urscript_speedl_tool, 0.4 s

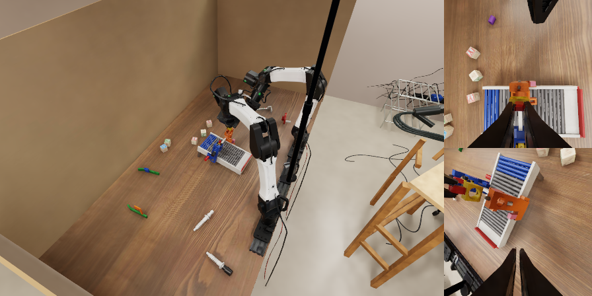R 123 857 1075, -48 78 -41, -5 44 90, 5. L 41 831 978, 10 85 51, 85 20 -49, 9. Camera 1046, 0 72 70, 100 0 0

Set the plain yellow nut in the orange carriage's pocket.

speedl(in_tool([0.000, 0.000, 0.000, 0.00, 0.00, 0.00]), a=5) # right
rq_move(242) # right
speedl(in_tool([0.004, -0.013, 0.018, 0.05, 0.03, 0.03]), a=5) # left
rq_move(255) # left
